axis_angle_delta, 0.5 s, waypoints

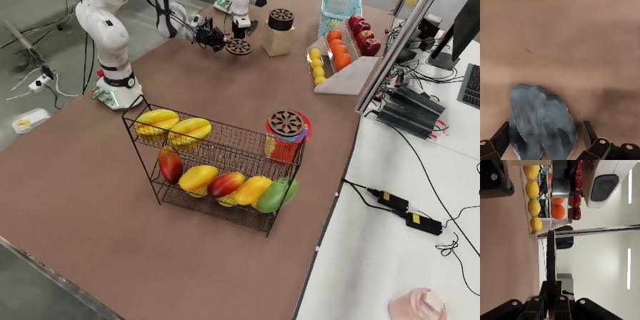R 266 -57 141, 100 7 0, 0 0 100, 10. L 228 120 4, -1 0 -100, 7 -100 0, 86. Camera 855 -1143 871, -23 54 -81, 88 47 6

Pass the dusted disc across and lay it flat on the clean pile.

right position: 0.0 0.0 0.1; rotation: -1.00 -0.06 0.00 30.1; gripper: 0.0
left position: -0.1 0.1 5.9; rotation: 0.84 -0.23 -0.49 0.3; gripper: 8.7
